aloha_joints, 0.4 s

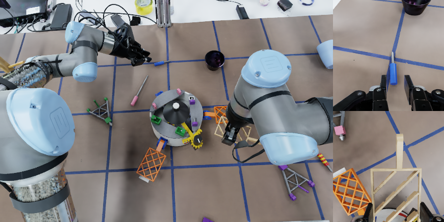R joints 98 -97 120 -114 -91 125, 390 -184 176, 0 0 -100, -89 45 0, 65. L joints -88 -137 -81 -41 43 74, 770 81 74, 17 -72 -68, -97 -23 0, 28. Camera 171 -8 803, 42 2 -91, -4 -100 -4
[-1.533, -2.382, -1.406, -0.712, 0.751, 1.300, 0.32, 1.713, -1.688, 2.088, -1.982, -1.586, 2.180, 0.75]

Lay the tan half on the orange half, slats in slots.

[-1.561, -2.461, -1.379, -0.631, 0.751, 1.257, 0.32, 1.433, -1.481, 1.926, -2.029, -1.580, 2.364, 0.29]
